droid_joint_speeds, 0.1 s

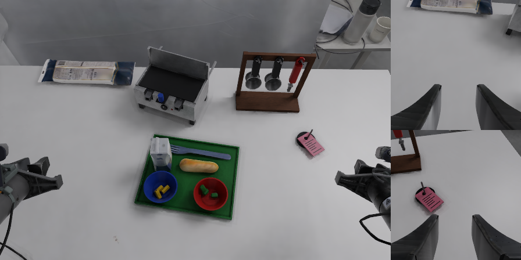R joints 3 58 -27 -8 11 7, 293 -369 184, 80 -19 -57, -24 -97 -1, 31. L joints 5 56 -31 -18 15 17, 300 306 186, 82 1 -58, 2 -100 1, 30. Camera 39 -18 722, 54 0 -84, 0 -100 0

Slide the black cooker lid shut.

[0.00, 0.00, 0.00, 0.00, 0.00, 0.00, 0.70, 0.01, 0.00, 0.00, -0.03, 0.01, 0.04, 0.71]
